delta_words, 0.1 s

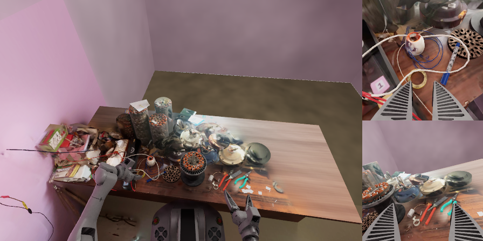R 271 1021 410, 0 35 94, 96 26 -10, 119. L -309 1160 603, 30 87 40, 79 1 -62, 44. Camera 1221, -2 73 68, 100 2 0

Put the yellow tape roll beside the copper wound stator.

R close 1 L right 5 down 5 away 1 tipaway 0
